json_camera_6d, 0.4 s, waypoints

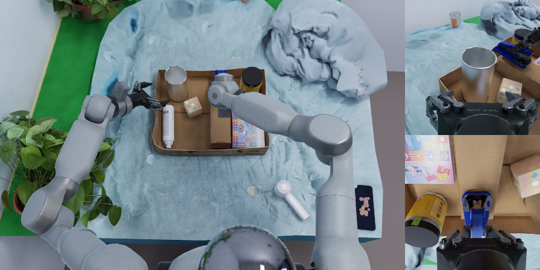R 73 -201 1372, 1 -25 97, -100 -1 0, 25. L -157 -164 1333, 59 -30 75, 70 65 -29, 100. Camera 1302, 0 -40 -92
{"right": {"position": [0.073, -0.201, 1.372], "rotation": [-0.008, 0.968, 0.251, -1.000, -0.010, 0.004], "gripper": 0.025}, "left": {"position": [-0.157, -0.164, 1.333], "rotation": [0.407, -0.696, -0.592, 0.701, 0.654, -0.286], "gripper": 0.100}}

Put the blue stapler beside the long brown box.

{"right": {"position": [0.071, -0.196, 1.382], "rotation": [-0.020, 0.970, 0.244, -1.000, -0.022, 0.006], "gripper": 0.014}, "left": {"position": [-0.156, -0.164, 1.333], "rotation": [0.405, -0.697, -0.592, 0.701, 0.652, -0.289], "gripper": 0.102}}
